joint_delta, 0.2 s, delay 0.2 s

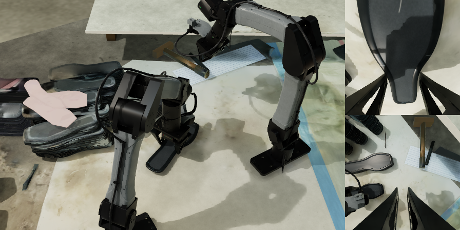R joints 9 90 82 -58 -4 -8, 362 -214 200, 38 12 -92, 30 -96 0, 21. L joints -53 116 78 -55 0 11, 212 2 23, -4 5 -100, -90 -44 1, 66. Camera -493 401 994, 61 -35 -71, -50 -87 0

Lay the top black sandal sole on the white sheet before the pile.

R500500500500500500501 L497495481536503494482
